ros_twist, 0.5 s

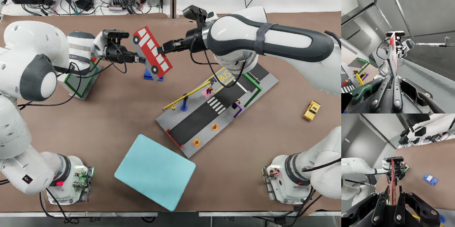R 391 50 424, 14 82 -56, 52 -54 -66, 30. L 390 134 363, -43 -85 31, -56 52 65, 3. Camera -80 21 1045, 34 1 -94, 0 -100 -1

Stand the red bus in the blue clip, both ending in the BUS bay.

right_twist: {linear: {x: 0.001, y: 0.001, z: -0.001}, angular: {x: 0.00, y: 0.00, z: 0.00}}
right_gripper: {position: 0.030}
left_twist: {linear: {x: 0.000, y: 0.000, z: 0.000}, angular: {x: 0.00, y: 0.00, z: 0.00}}
left_gripper: {position: 0.000}
